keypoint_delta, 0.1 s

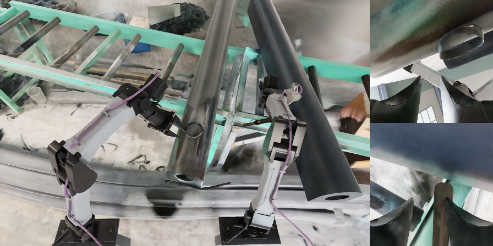R 476 799 599, 72 66 23, 28 3 -96, 43. L 1 630 373, 57 82 -2, 51 -33 80, 26. Camera 1563, 2 83 55, 100 -3 0

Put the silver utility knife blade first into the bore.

R507518493499508491498502482 L498497499505495503501499496
